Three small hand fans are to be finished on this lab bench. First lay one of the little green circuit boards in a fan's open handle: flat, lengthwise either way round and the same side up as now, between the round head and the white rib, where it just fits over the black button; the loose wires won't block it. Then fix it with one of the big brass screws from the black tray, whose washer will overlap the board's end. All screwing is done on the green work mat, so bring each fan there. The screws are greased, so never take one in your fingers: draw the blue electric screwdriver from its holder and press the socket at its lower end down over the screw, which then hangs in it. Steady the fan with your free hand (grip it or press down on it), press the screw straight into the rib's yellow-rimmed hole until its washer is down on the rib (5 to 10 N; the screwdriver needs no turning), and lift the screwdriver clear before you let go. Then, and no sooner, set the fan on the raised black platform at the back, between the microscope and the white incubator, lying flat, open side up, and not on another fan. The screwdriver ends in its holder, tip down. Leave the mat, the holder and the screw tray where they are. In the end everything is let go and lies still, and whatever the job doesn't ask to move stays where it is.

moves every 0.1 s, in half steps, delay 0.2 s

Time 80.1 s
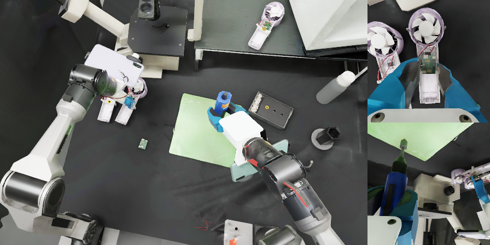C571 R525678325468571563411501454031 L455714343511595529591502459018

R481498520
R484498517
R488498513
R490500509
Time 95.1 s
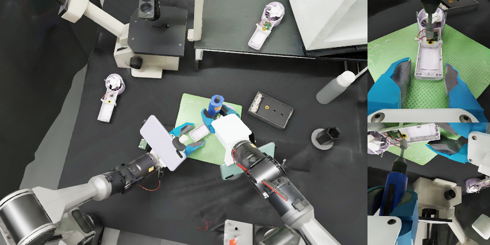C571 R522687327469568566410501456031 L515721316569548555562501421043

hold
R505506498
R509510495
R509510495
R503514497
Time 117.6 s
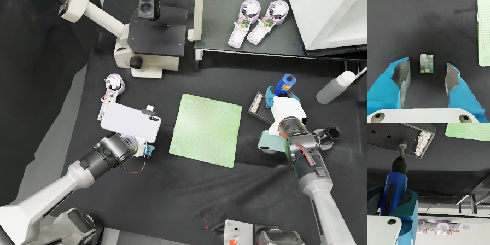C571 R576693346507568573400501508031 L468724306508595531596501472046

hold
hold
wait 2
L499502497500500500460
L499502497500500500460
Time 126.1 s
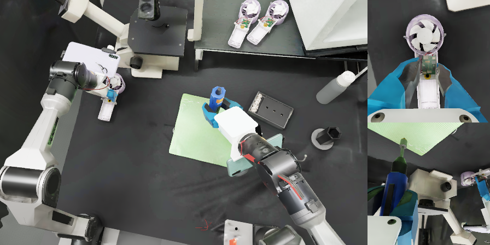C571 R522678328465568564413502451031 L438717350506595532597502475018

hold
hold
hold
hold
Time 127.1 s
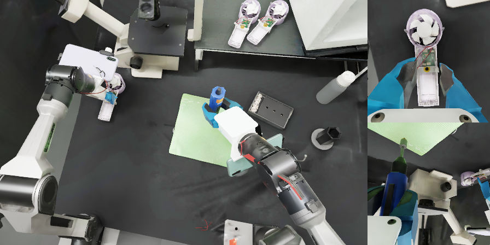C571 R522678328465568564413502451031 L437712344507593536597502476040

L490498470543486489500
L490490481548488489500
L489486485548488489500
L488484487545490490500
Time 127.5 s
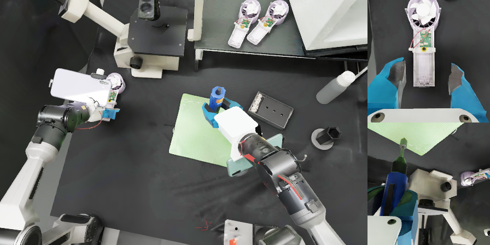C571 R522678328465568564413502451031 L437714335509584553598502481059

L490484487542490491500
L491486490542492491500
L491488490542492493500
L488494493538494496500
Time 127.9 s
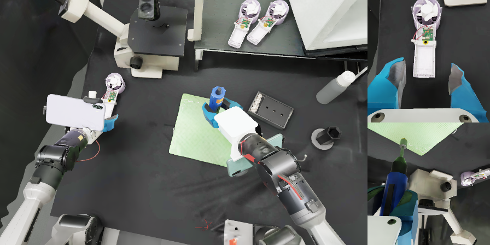C571 R522678328465568564413502451031 L436715330510571570599501486059

L488498493536492495500
L486512498531492497500
L483522504527492498500
L484512509520492499500
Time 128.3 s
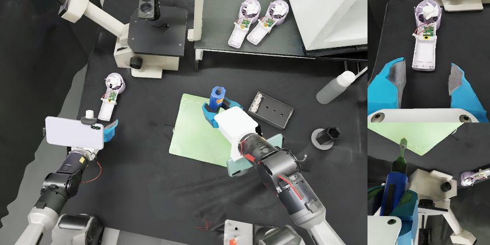C571 R522678328465568564413502451031 L435719327510558581599501487059

L486510518513494499500
L490510524509494499500
L495510524507496499500
L495502522507498499500
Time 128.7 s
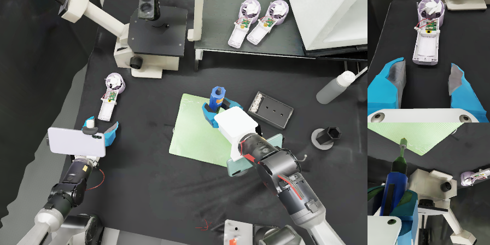C571 R522678328465568564413502451031 L434723328508553584599501490059

L495500517506498500500
L496498516
L496496516504498500500
L495494517505496498500
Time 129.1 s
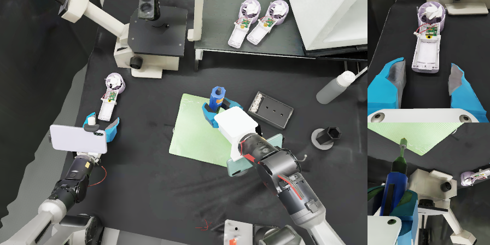C571 R522678328465568564413502451031 L435723332508550586599501489059

L494492519507496499500
L494492515
L494494510
L495494507
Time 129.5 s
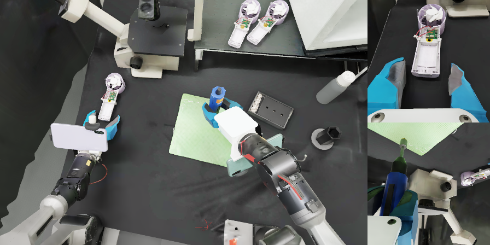C571 R522678328465568564413502451031 L435723334508549587599501490059

L495494507
L494494504
L494494504
L494494504
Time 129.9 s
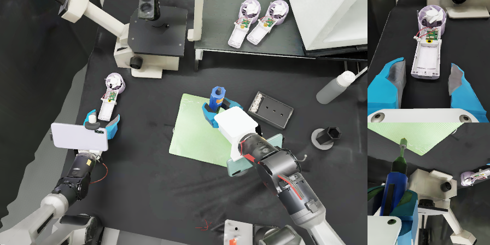C571 R522678328465568564413502451031 L435723334508548587600501490059

L497494503
L497494501
L497496501
hold
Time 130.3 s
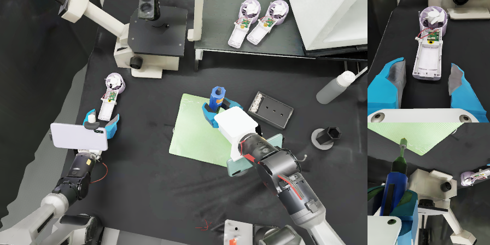C571 R522678328465568564413502451031 L434723335507548588600501491059

hold
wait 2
L500500500500500500460
L500500500500500500460
L501500498500502500460
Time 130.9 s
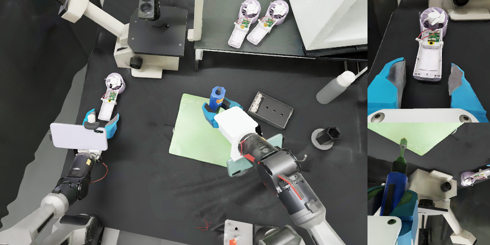C571 R522678328465568564413502451031 L434722335507548588600501491044

L500500500500500500460
L503500499500500500460
L500500500500500500460
L500470506504500500490
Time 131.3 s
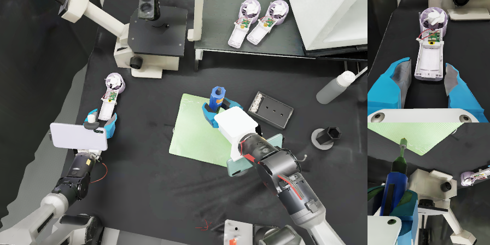C571 R522678328465568564413502451031 L434722335507547588600501491043

L501440513509500499490
L501418520513500499490
L500428522513500499490
L526464506504508500490
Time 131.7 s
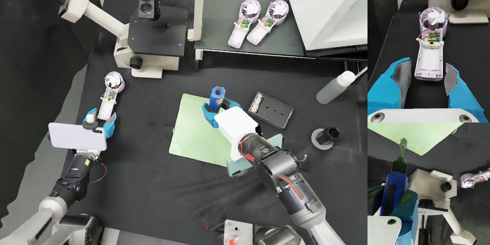C571 R522678328465568564413502451031 L434717335508545589600501491043

L548496487496514500490
L567514478491520501490
L573518473491522501490
L579510476494524500490
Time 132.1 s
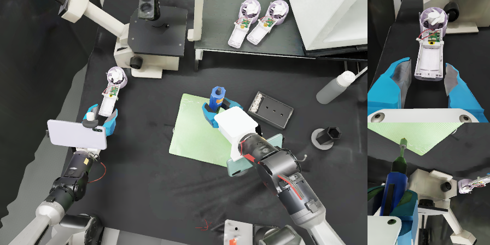C571 R522678328465568564413502451031 L440714334513545588599501484043

L583504475498524499490
L587500477498526499490
L560496485500518500490
L562494486501518498490
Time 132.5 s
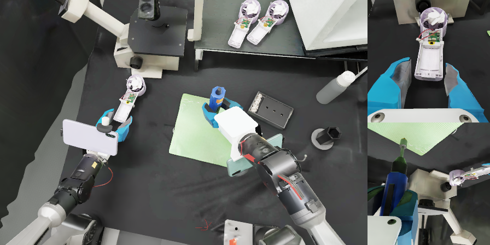C571 R522678328465568564413502451031 L453716330525548584596501471043

L573496484500522500490
L587496483500524500490
L562494490500516500490
L565488494501516498490
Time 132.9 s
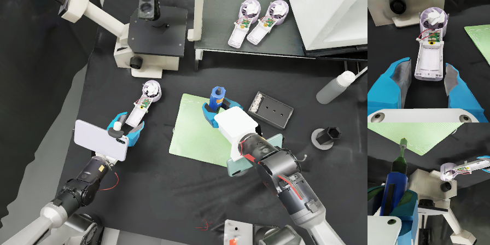C571 R522678328465568564413502451031 L464717326536549580591501459043

L573486495503518497490
L588486490503522497490
L564484496503516497490
L566482496503516497490
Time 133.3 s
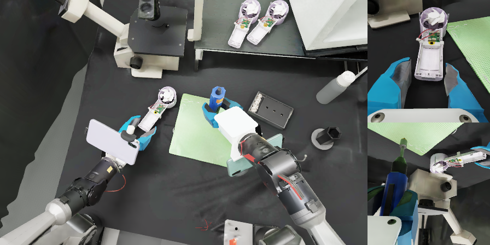C571 R522678328465568564413502451031 L475718323544550575586501449043

L575482496503518497490
L592482492503522497490
L599480490503524497490
L599480490505524498490
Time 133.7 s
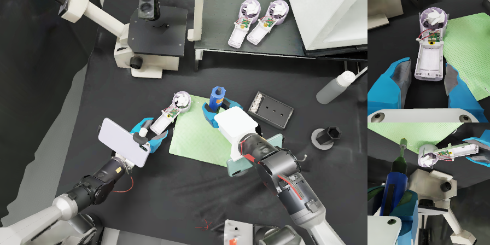C571 R522678328465568564413502451031 L485718321551550570581500441043

L601480491506524496490
L571482494504518495490
R500512494 L567482495504516495490
R500520489 L565482494503516497490
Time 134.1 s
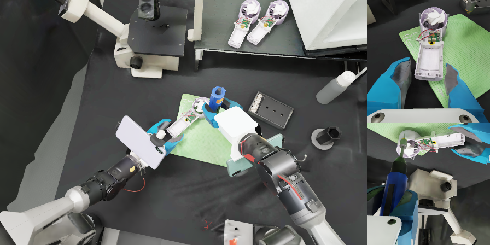C571 R522678328465568564413502451031 L499718319559550563573501431043

R501526487 L567484495503516497490
R503524486 L562484495503514497490
R503516488 L554486494503512497490
R502510490 L545486495503510497490
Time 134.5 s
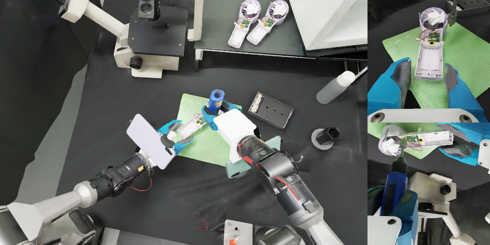C571 R521682326466569563413502451031 L507717317564550559567501426043

R500504494 L532484500503506497490
R503502499503504503490 L525490502504504495490
R506502502505506504490 L523496501504504495490
R506502502507508505490 L522500498503506497490
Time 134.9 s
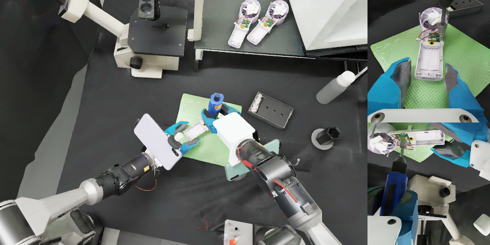C571 R521683326466569564413502451031 L511718316566550557565501424043

R506502502509508506490 L521504496501506496490
R507502503509508506490 L519506495501506498490
R506500502507506505490 L515504495
R504498500506504502490 L510500497
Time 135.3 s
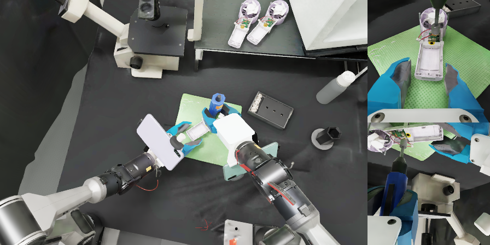C571 R522684326467566568410501456031 L513719316568549555563501422043

R503498499 L509498499
R503498497 L509496499
R503498497 L509496499
R503500497 L507496499
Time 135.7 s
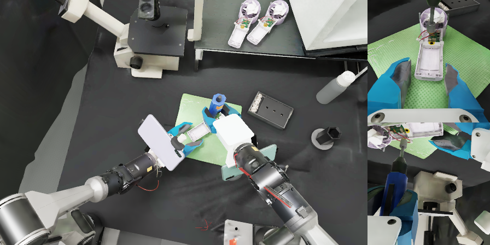C571 R522684327468564570410501457031 L513720316568549555563501422043

L507496499
L507496499
L505496498
L504498500
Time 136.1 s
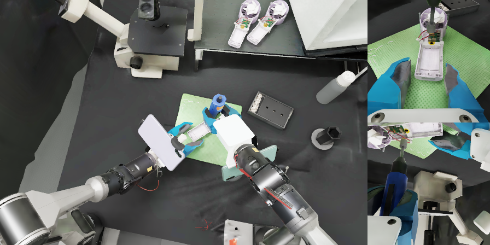C571 R522684327468564570410501457031 L514719316568548555562501422043

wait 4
R501506498498500499490 L500500500
R499512497 L500502500
R499514497496498499490 L500504500
R499516497 L498508499
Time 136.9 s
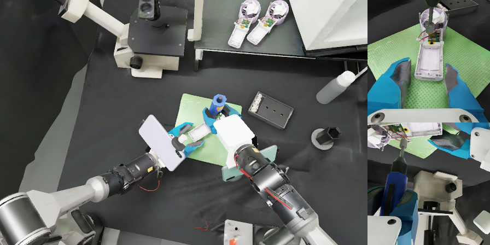C571 R523684327468564570410501457031 L514719316568548555562501422043

R496518499494498498490 L498512499
R496520499494500498490 L498512499
R498516499 L496510499
R498514499 L494508498
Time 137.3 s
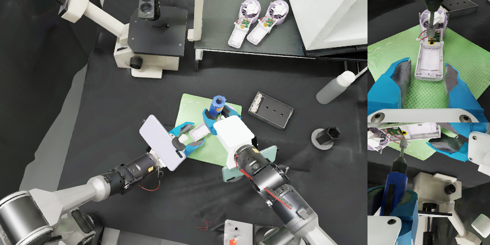C571 R522685326468565569410502456031 L515720316569547555562501422043

R498512499 L494506498
R498512499 L494506498
R498512499 L494508498
R498508499 L494506498
